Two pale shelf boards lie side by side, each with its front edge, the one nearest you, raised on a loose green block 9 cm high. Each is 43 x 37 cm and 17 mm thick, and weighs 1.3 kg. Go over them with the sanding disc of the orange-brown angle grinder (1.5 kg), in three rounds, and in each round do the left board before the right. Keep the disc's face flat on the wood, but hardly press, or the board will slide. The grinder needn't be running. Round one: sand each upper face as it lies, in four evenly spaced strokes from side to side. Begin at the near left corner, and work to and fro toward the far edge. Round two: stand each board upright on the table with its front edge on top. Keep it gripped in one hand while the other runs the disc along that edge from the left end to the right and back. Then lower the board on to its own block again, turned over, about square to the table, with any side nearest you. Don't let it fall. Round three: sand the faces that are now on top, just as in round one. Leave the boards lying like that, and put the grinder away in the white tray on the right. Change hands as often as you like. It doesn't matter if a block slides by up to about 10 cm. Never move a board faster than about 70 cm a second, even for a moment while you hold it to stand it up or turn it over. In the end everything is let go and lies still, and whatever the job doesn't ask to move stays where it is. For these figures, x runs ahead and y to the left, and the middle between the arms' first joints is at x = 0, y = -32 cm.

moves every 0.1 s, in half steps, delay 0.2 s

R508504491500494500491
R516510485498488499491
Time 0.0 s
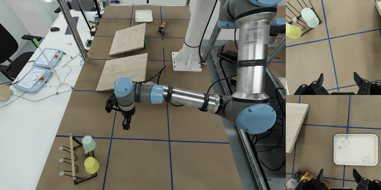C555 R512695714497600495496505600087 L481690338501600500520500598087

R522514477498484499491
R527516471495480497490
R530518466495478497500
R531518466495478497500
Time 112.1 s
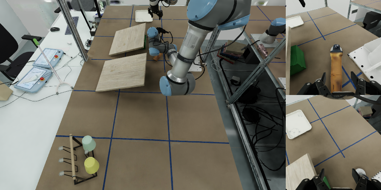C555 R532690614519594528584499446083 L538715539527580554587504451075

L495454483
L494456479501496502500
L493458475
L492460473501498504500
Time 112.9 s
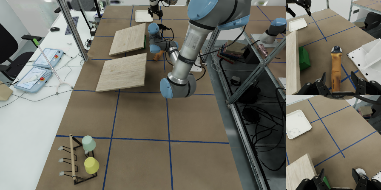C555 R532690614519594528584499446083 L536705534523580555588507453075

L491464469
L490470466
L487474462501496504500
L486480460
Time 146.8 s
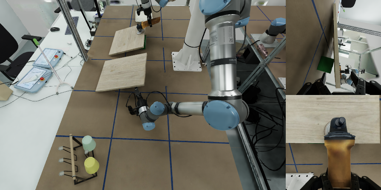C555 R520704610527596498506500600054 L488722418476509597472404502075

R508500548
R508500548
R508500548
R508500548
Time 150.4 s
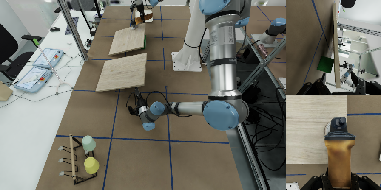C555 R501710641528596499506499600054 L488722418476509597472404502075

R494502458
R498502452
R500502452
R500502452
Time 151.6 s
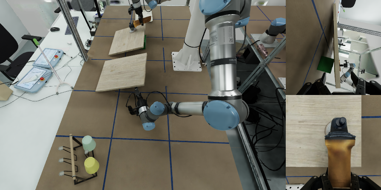C555 R498710626528596499506500600054 L488722418476509597472404502075

R501502456
R501502456
R501502456
R501502454
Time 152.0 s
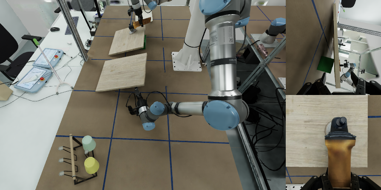C555 R498710620529596498506500600054 L488722418476509597472404502075

R502502451
R502502449
R502502449
R502502449
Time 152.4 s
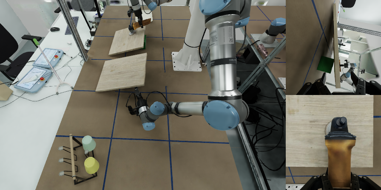C555 R497710614529596498506500600054 L488722418476509597472404502075

R501502456
R501502456
R501502456
R501502454
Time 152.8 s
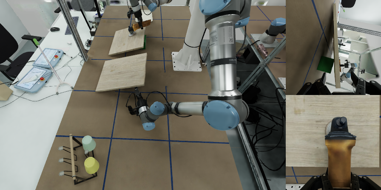C555 R497710609529596498506500600054 L488722418476509597472404502075

R500502452
R500502452
R500504450
R502504449
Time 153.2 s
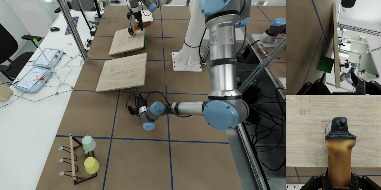C555 R497710603529596498506500600054 L488722418476509597472404502075

R501504456
R501502456
R501502456
R501502454
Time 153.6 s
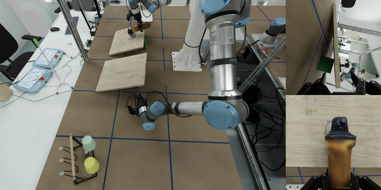C555 R496711598529596498506500600054 L488722418476509597472404502075

R502502451
R502502449
R502502449
R502502449
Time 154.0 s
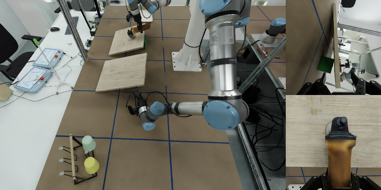C555 R496711592529596498506500600055 L488722418476509597472404502075

R501502456
R501502456
R501502454
R500502452
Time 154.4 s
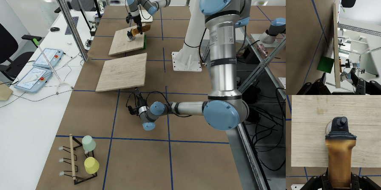C555 R496711586529596498506500600055 L488722418476509597472404502075

R500502450
R500502450
R500502450
R502502449
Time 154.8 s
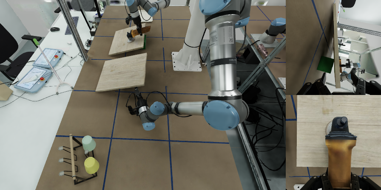C555 R495711581529596498506500600055 L488722418476509597472404502075

R501502456
R501502454
R501502454
R500502452
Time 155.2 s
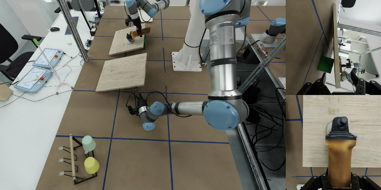C555 R495711575529596498506500600055 L488722418476509597472404502075

R502502449
R502502449
R502502449
R502502449
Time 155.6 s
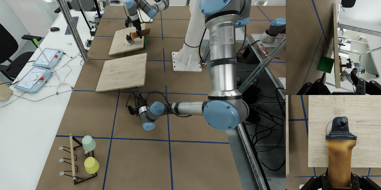C555 R494711569529596498506500600055 L488722418476509597472404502075

R501502456
R501502454
R501502454
R500502452
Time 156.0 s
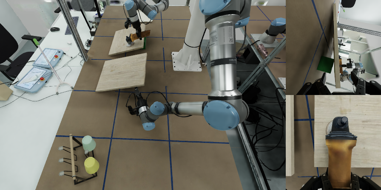C555 R494711564529596498506500600055 L488722418476509597472404502075

R500502450
R502502449
R502502449
R502502449
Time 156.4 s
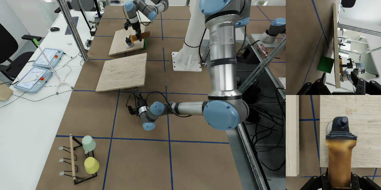C555 R494711558529596498506500600055 L488722418476509597472404502075

R501502454
R490504467
R479508479
R470512490
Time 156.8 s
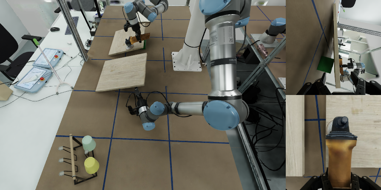C555 R493711553529596498506500600055 L488722418476509597472404502075

R463514496
R456514501
R455514503
R455516503
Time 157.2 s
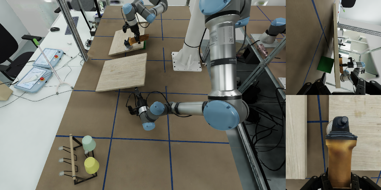C555 R489712552529596498506500600055 L488722418476509597472404502075

R455514503
R465512502
R468510503
R470510503
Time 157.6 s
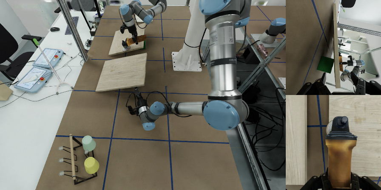C555 R484714552529596498506500600055 L488722418476509597472404502075

R471510502
R471510502
R473510502
R473508502
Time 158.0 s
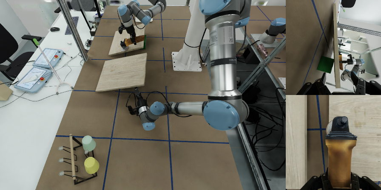C555 R480715552529596498506500600055 L488722418476509597472404502075

R476508503
R478506502
R482506501
R484506503
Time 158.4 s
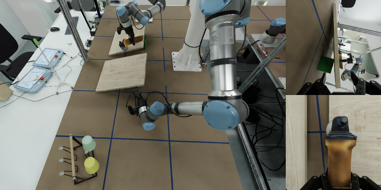C555 R477716552529596498506500600055 L488722418476509597472404502075

R486506502
R486506502
R488504502
R488504502
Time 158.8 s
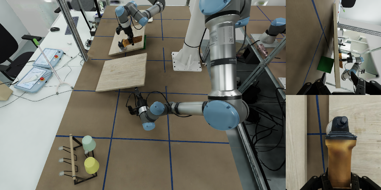C555 R475717553529596498506500600055 L488722418476509597472404502075

R490504501
R492502500
R492502500
R492502500
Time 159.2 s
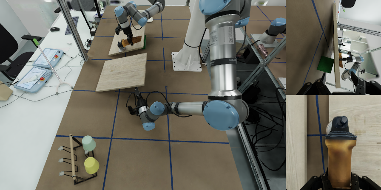C555 R474717553529596498506500600055 L488722418476509597472404502075

R492502500
R492502502
R494504502
R494504502
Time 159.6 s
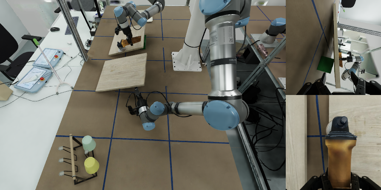C555 R473717553529596498506500600055 L488722418476509597472404502075

R494504502
R492502500
R492502500
R494502502
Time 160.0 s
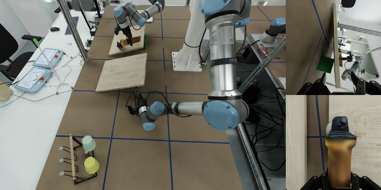C555 R472718553529596498506500600055 L488722418476509597472404502075

hold
hold
hold
hold
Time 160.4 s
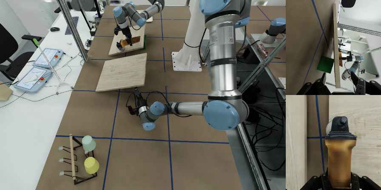C555 R471718553529596498506500600055 L488722418476509597472404502075

R502500512
R501500525
R502500535
R501502546
R502502549
R503502551501500498490
R503502553
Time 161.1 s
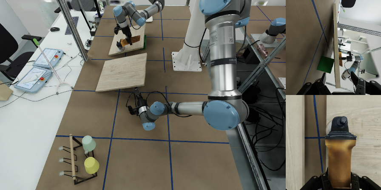C555 R471718557529596498506500600055 L488722418476509597472404502075

R502502548
R504502547
R504502547
R504502549
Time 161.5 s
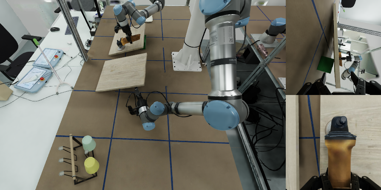C555 R471718562530595498506500600054 L488722418476509597472404502075

R505500551
R505500551
R505500553
R505500553
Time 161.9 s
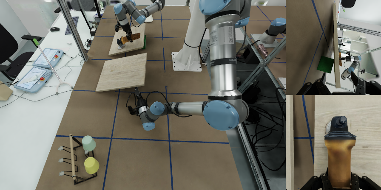C555 R471718568530595498506500600054 L488722418476509597472404502075

R504500547
R504500547
R504502547
R504502549
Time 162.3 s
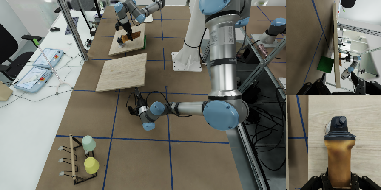C555 R472718574530595498506500600054 L488722418476509597472404502075

R505502551
R505500553
R505500553
R505500553
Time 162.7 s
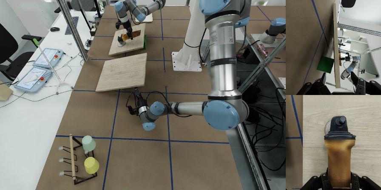C555 R472718579530595498506500600054 L488722418476509597472404502075

R506500546
R506500546
R506502548
R507502550
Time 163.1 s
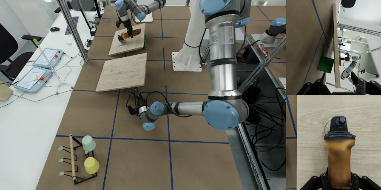C555 R472718585530595498506500600054 L488722418476509597472404502075

R505502553
R505500553
R505500553
R505500553
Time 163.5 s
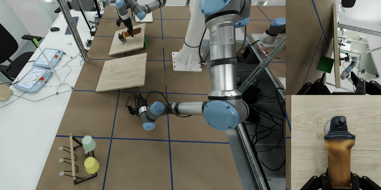C555 R473718590530595498506500600055 L488722418476509597472404502075

R506500546
R506500546
R506500546
R504502549
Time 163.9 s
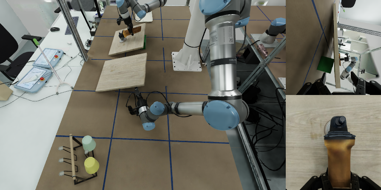C555 R473718596530595498506500600055 L488722418476509597472404502075

R505502551
R505502553
R505500553
R505500553
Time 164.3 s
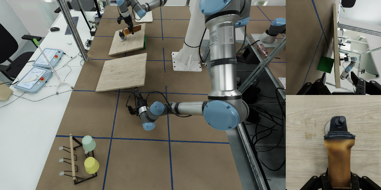C555 R473718601530595498506500600055 L488722418476509597472404502075

R506500548
R506500548
R506500548
R506502548
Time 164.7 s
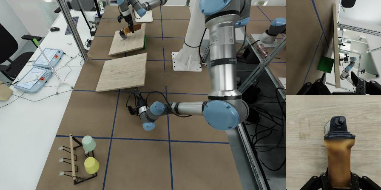C555 R474718607530595498506500600055 L488722418476509597472404502075

R505502551
R505502553
R505500553
R505500553
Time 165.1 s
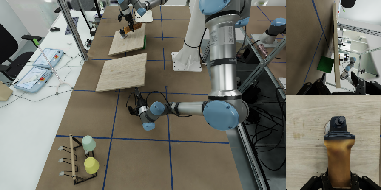C555 R474718613530595498506500600055 L488722418476509597472404502075

R506500546
R506500546
R506500548
R507500550
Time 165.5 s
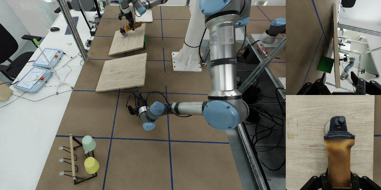C555 R474718618530595498506500600055 L488722418476509597472404502075

R507500550
R507500552499500498490
R505502553
R505502553
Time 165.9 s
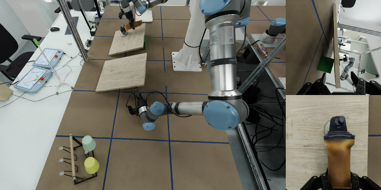C555 R475718625530595498506500600055 L488722418476509597472404502075

R506502546
R506500546
R506500546
R507500550
